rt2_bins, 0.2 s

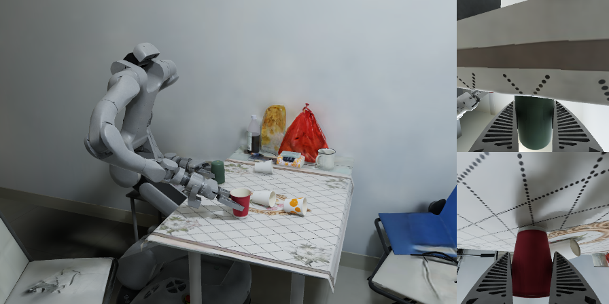R 469 -109 63, 81 37 -46, -41 91 -1, 83. L 259 187 52, 94 -32 7, 32 95 0, 71. Camera 958 -1612 868, -32 88 -34, 94 34 0

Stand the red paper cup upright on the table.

0 129 128 126 128 128 128 88 128 128 127 129 127 128 111
